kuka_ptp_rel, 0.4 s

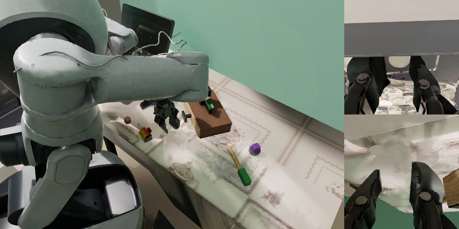R joints -6 -90 -35 -85 -21 -8 76, 294 -48 39, 9 -33 -94, 97 26 0, 33. L joints 87 -40 -54 -112 60 -19 -67, 230 254 15, 5 -8 -100, -86 -50 0, 23. Camera 70 -662 844, 24 63 -74, 93 -36 0

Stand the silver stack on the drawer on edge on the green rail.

R: PTP_REL {A1 -0.67, A2 -0.41, A3 -0.38, A4 1.30, A5 -0.38, A6 -0.34, A7 -0.58}
R: GRIP(39.9)
L: GRIP(8.5)
